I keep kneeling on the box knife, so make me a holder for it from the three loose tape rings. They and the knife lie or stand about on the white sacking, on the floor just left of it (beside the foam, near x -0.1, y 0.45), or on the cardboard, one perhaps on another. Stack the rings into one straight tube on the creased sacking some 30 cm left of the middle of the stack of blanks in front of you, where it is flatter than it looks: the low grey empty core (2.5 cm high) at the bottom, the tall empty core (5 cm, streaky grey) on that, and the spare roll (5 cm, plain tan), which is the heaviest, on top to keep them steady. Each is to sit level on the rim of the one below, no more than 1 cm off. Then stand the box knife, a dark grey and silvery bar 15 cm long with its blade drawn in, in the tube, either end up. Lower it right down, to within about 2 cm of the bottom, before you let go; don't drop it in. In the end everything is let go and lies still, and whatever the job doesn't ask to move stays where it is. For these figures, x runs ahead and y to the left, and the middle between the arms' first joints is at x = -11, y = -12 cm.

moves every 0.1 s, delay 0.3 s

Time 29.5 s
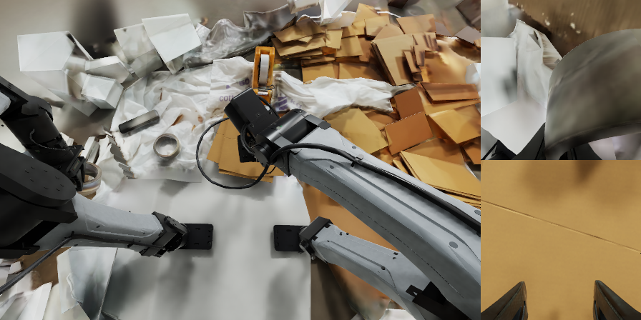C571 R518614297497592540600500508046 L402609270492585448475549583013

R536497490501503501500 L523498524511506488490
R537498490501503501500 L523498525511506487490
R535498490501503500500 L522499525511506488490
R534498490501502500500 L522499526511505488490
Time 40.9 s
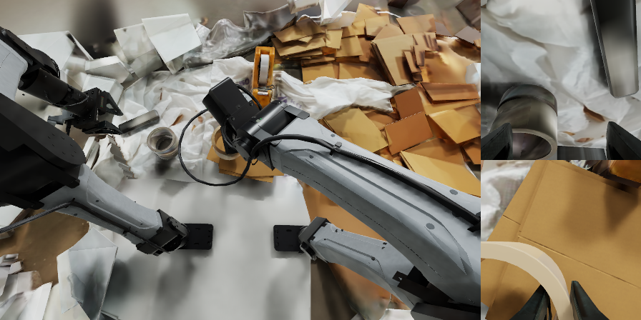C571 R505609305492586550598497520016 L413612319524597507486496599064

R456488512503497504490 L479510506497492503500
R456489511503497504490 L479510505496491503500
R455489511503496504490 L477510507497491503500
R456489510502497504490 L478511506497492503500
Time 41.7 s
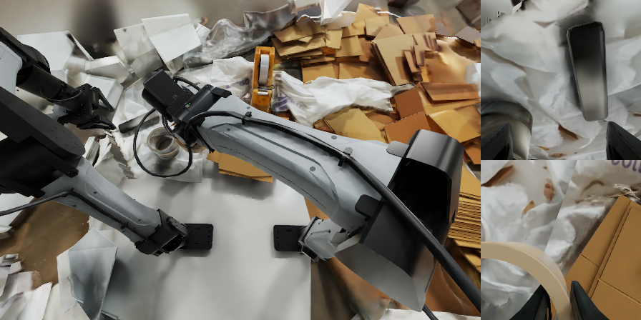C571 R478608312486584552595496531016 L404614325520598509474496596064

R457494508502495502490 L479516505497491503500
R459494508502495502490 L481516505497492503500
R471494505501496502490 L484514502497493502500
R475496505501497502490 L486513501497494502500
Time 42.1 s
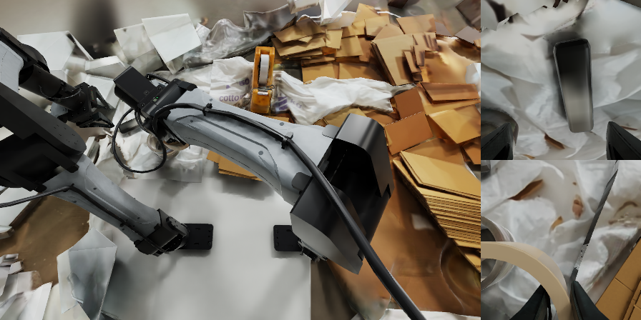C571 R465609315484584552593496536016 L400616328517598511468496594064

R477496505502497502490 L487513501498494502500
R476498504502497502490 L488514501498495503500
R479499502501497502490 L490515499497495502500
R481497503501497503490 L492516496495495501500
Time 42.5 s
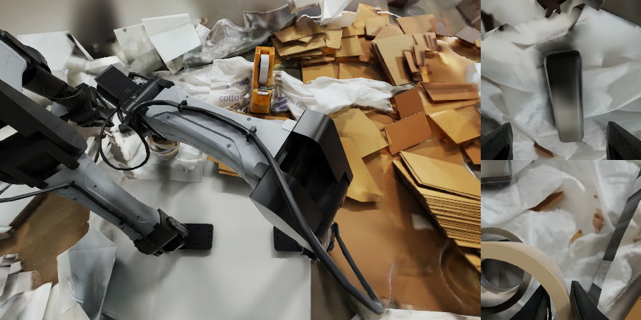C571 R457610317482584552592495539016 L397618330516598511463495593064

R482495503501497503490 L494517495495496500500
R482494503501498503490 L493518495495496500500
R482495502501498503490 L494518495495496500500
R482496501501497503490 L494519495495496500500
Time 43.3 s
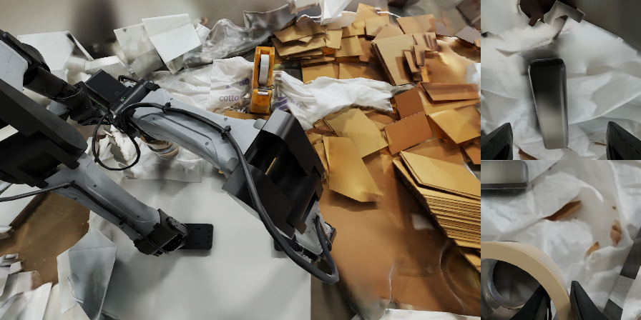C571 R451613318481583552590494543016 L394619332511598515459491591064

R490493500500499503490 L497517492494498499500
R491494500500499503490 L497517492494498499500
R493495499 L498514493495498499500
R495497498 L498508495497499499500
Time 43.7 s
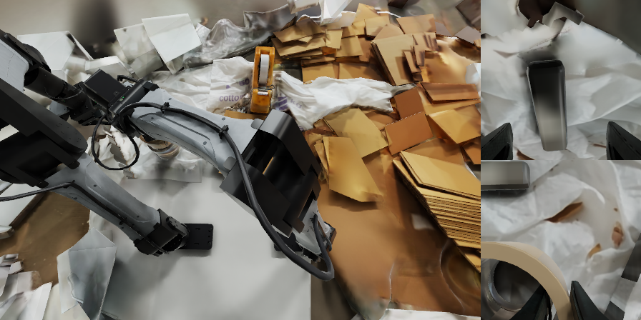C571 R450613318481583552590494543016 L394619332511598514458492591064

R496499498 L499503497
R498500499 L500501498
hold
hold
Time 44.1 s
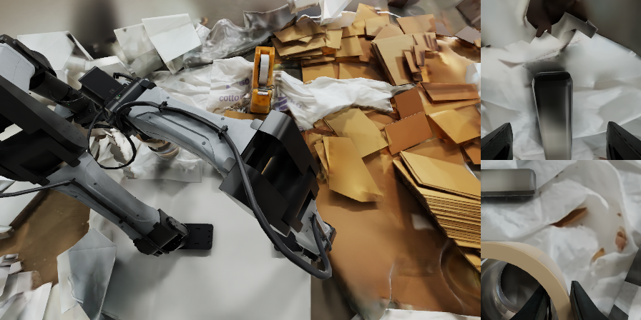C571 R448611319479583552590495544016 L393623331512599511457496590064

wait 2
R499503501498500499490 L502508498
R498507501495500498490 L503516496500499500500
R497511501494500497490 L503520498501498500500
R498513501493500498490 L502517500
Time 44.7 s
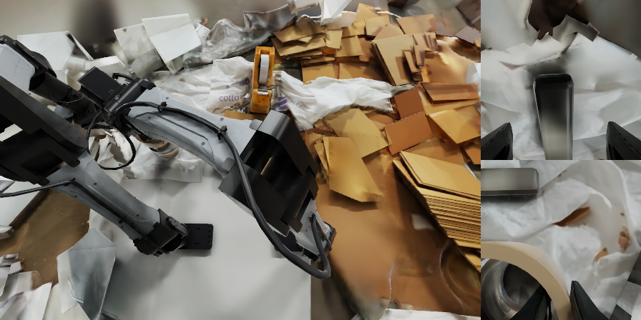C571 R447611318479583551589496544016 L393624330512599510457496590064

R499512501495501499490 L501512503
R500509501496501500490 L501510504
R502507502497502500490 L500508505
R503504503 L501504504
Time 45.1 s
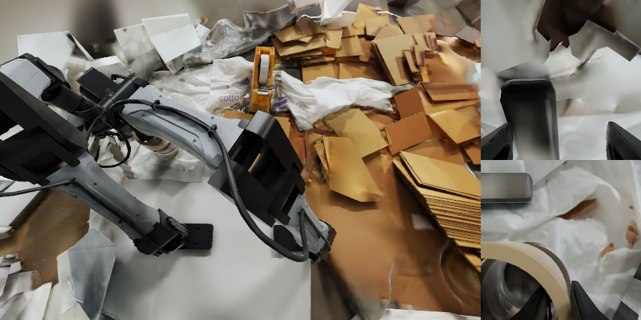C571 R446615317481587546589495546016 L395633329513599508456498590064

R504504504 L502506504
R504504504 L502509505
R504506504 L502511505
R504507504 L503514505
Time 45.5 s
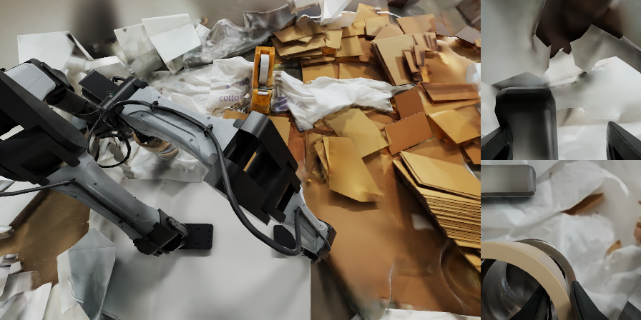C571 R445617317481588544588496547016 L395635329513599509455497589064

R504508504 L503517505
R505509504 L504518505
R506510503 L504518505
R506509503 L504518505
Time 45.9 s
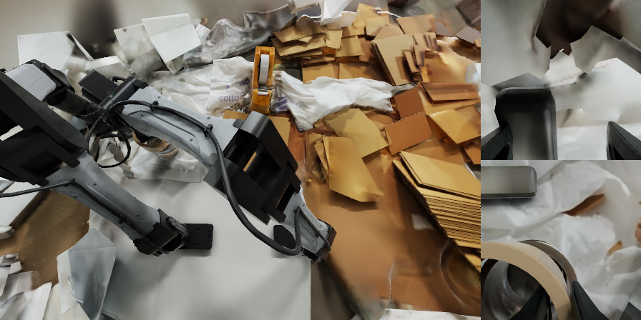C571 R445617317480588544588496547016 L395635329512599510455497589064

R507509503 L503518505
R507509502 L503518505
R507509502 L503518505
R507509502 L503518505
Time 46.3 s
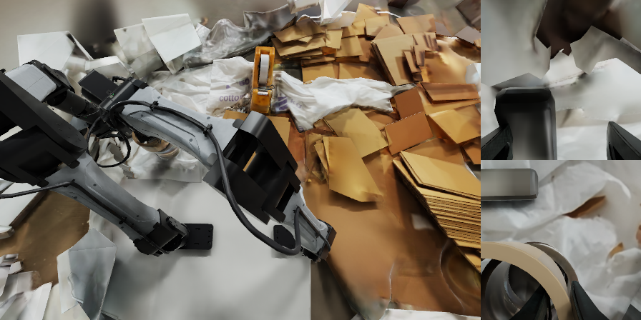C571 R444617317480588544588497547016 L394635329511599510454496589064

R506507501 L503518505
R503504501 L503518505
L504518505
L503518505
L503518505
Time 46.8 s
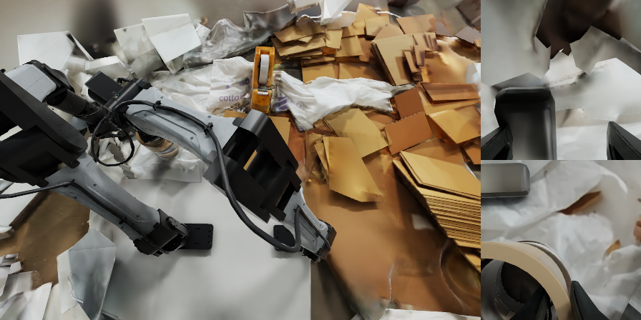C571 R446619318482588543589496545016 L394635329511599510454496589064

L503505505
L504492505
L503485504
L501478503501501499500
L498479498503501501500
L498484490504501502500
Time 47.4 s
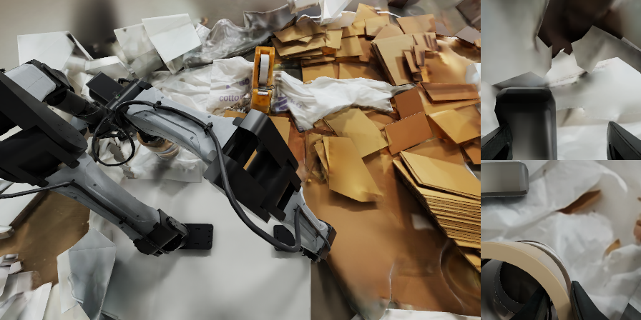C571 R446619318482588543589496545016 L395635328512599509454498589064

L498486491505501502500
L497491496505501502500
L497495504506502503500
L499499504506503503500
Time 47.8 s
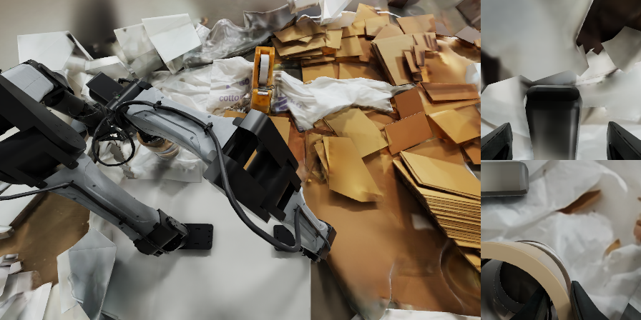C571 R446619318482588543589496545016 L396635324516599505453503588064

L499495504505503502500
L499493505505503502500
L497493507505502503500
L498496506505502502500
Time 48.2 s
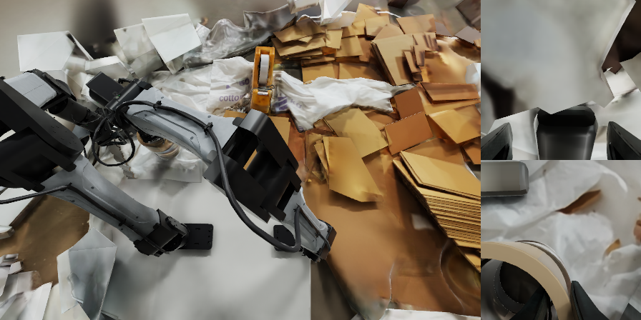C571 R446619318482588543589496545016 L396638322515599506453502588064

L498497506504502502500
L499498505504502502500
L499499505504502502500
L500499504503502501500
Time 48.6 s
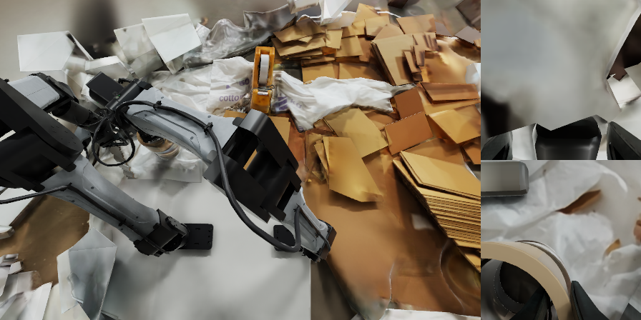C571 R446619318482588543589496545016 L396640322514599507453501588064

L500498503503502501500
L500498503502502501500
L500498503502502501500
L500498503502502501500
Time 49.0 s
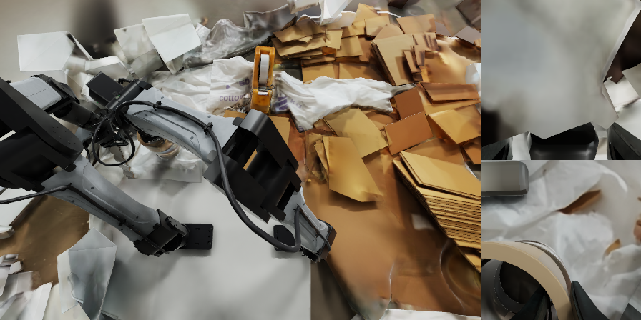C571 R446619318482588543589496545016 L396640323514599508453499588064

L500498503502502501500
L500498503502502501500
L500498503502502500500
L500498503502502501500
R500499500500500500531 L500496503502502501460
R500499500500500500531 L500493503502502500460
R500500500500499500521 L500494503502502500460
L500493503502502501461
R502493496 L499483503502502502461
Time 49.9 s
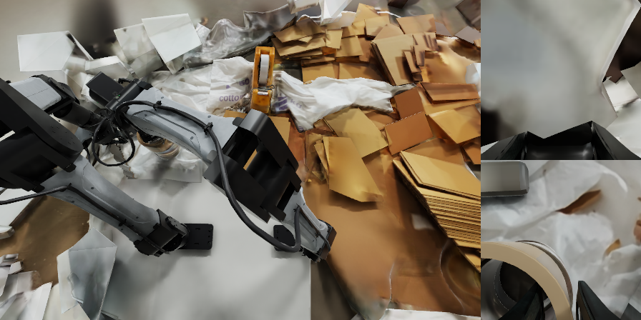C571 R446619318482588543589496545035 L396640323513599509453499588041

R504486493 L500473502502503503461
R505479490 L498458503503506510490
R505471489 L495444507504509518490
R502469492502500503500 L494447508505508517490
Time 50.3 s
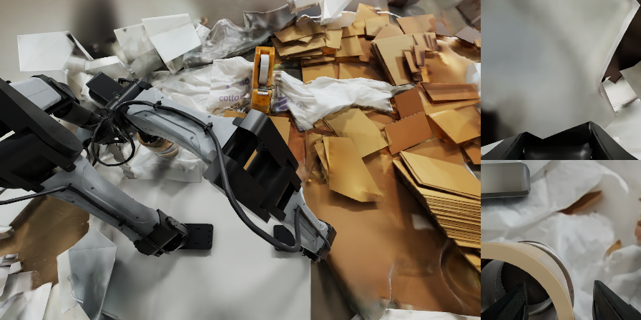C571 R446619317482589543589497545045 L396640322514599508453500588040

R504462492506498507500 L498448506503510519490
R508460491508496509500 L500451503501511520490
R508465491507496507500 L501460502501510516490
R513468492508494507500 L500453502502510518490
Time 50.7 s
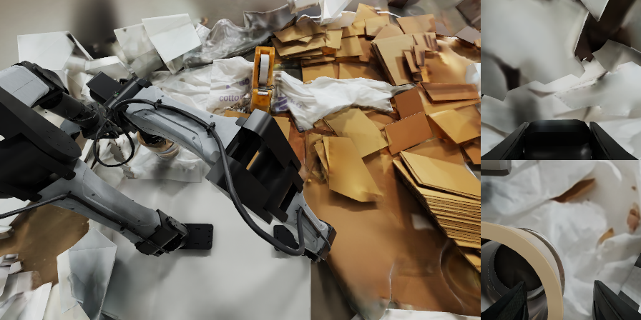C571 R449618316484590541589495545045 L394629322502600509458492590040

R518475493509492508500 L499449501501511521490
R518480492506493505500 L500457502501510518490
R520478494506492505500 L500452503502510520490
R522479498508492507500 L499450501501511521490
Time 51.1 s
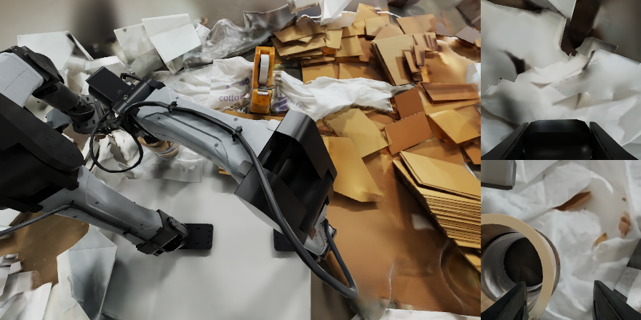C571 R452611314475585547588500548045 L395620322488599509467488594040

R520483497507493505500 L499457502501509518490
R521482497507493506500 L499451503502510520490
R522483497508491507500 L500448502502511522490
R520486497506493505500 L501455501502509518490
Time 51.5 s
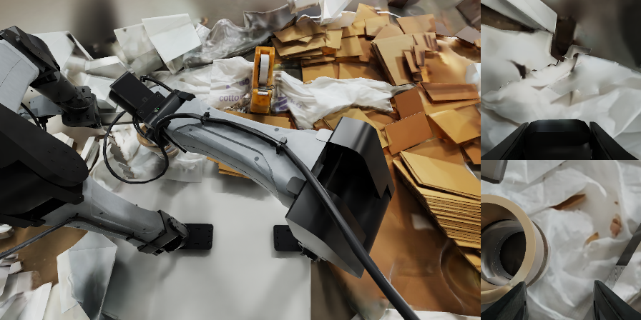C571 R458609313467580550585502553045 L396610321473596510478484596040

R521484497507492506500 L502450500502510520490
R521485496508491507500 L502448499501510522490
R519488496506492505500 L503456500501509518490
R519487497507492506500 L505451499501509520490
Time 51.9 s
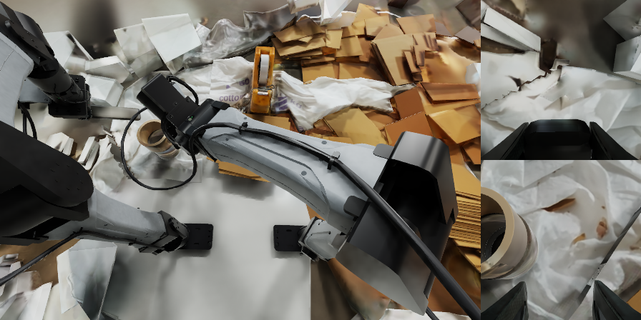C571 R465606313459574554582503557045 L396600321458590514489480597040

R520487496508490507500 L507449497501510522490
R518490495506492505500 L508456498501509518490
R518488495507491506500 L512453495501509519490
R519488495508490507500 L516452493500509522490
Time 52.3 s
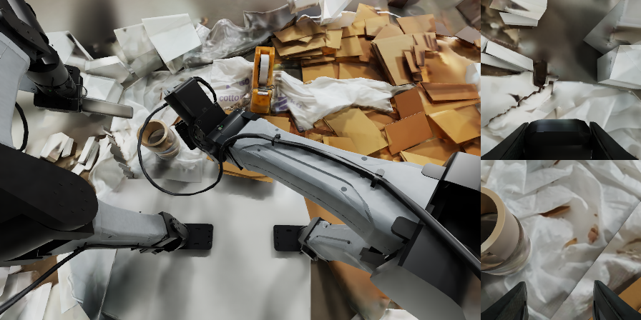C571 R472605313451567556578505562045 L397590321445582519501479598040

R517490495506492505500 L515460494500508518490
R517489495507491506500 L520461491501508520490
R518490495508489508500 L526465489501508522490
R516492495506491506500 L524472490500507517490
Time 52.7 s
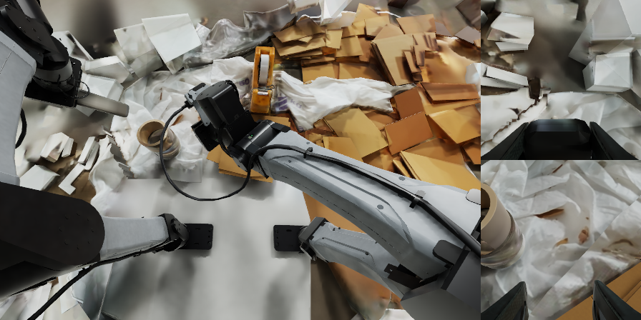C571 R479604313444560557574505567045 L401581321435571525514479597040

R515491493507490506500 L526473488500506519490
R517490493508489507500 L530477487501507522490
R515491493507491506500 L526481488500506518490
R515490492507490506500 L526481485500505519490
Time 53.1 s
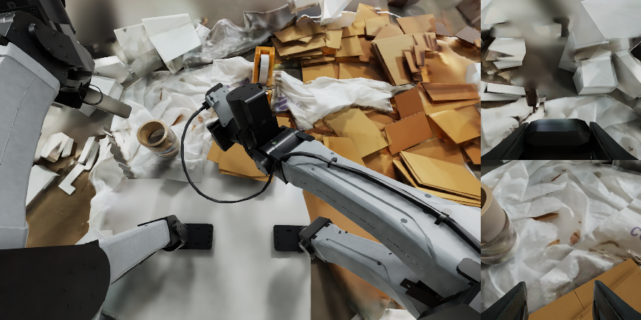C571 R486603314438553558570506571045 L409575319426559532526482595040

R517490492508488507500 L529483485501505521490
R514491493507490506500 L525486487500505517490
R511491491507489506500 L523485485500504518490
R510491491507489506500 L523485486501503518490
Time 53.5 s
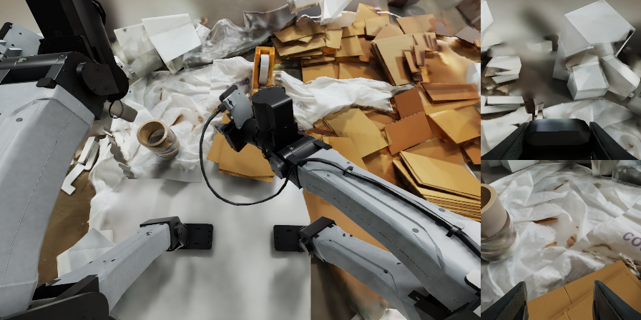C571 R493602314431545557566506575045 L419574317420546539538487592040

R513491492507490506500 L525488486500504517490
R507491491506491505500 L514488488500501513490
R504491491506492504500 L511488488500501511490
R504491492505493504500 L512488490501501510490
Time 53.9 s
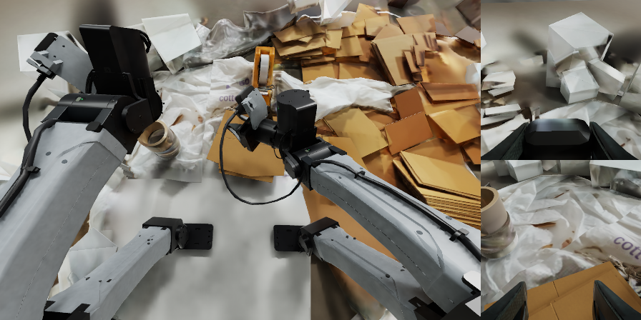C571 R499601314426537556562505579045 L428574314418532546547493588040

R506492493505494504500 L514489491501502510490
R505492494505494503500 L512490492501502509490
R504492493504494503500 L510491491500501508490
R503492494504495503500 L509490492500501507490
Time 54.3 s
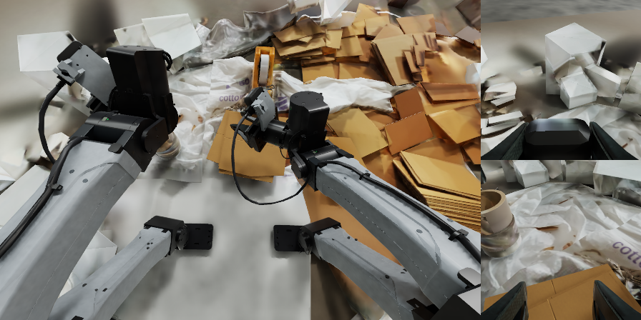C571 R502600314422532554558504582045 L433574312416524549550498587040

R503493494504495502500 L509490493500501506490
R504494494504495502500 L509491493501501506490
R503494495504496502500 L507491494501501505490
R500494495503496502500 L504491494500501504490
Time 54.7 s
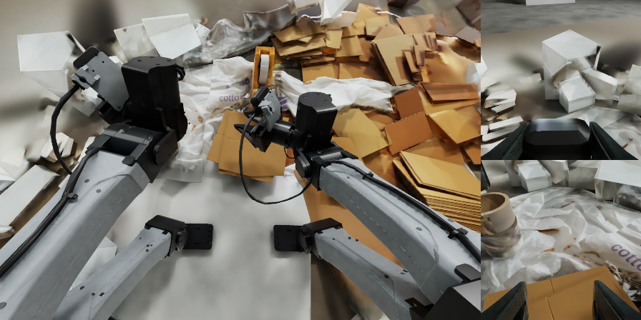C571 R504599313420529552555504583045 L436575311416518551552502585040

R499495495503497501500 L503490495
R499495496502498501500 L503490496
R499496496 L503491497
R499496497 L502491497
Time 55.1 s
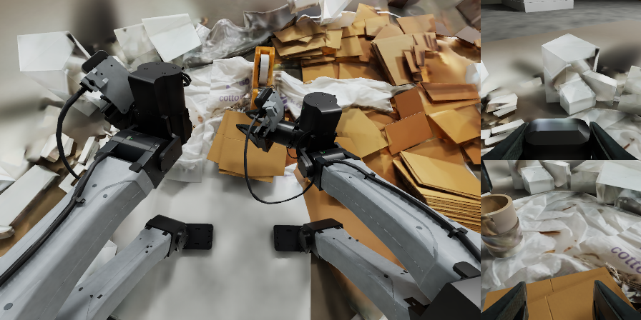C571 R505599313418527551554504584045 L437575311416515552553505585040

R499496497 L502492497
R500497498 L501495498
R500498499 L501497500
hold
